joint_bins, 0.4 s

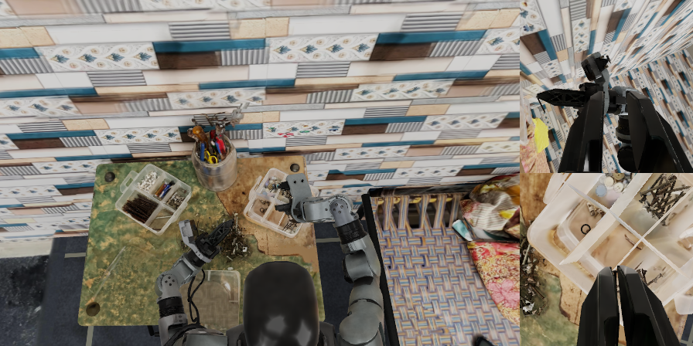R joints -70 -24 16 25 100 76 -51, 356 -43 94, 38 32 -87, 23 -94 -24, 3. L joints -18 26 14 11 -90 55 -44, 296 105 162, 58 -70 41, -43 16 89, 16. Camera -38 52 1095, 45 -2 -89, -3 -100 1

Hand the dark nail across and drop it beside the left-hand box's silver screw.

144 130 111 110 118 121 180 0 128 128 128 128 128 128 128 45
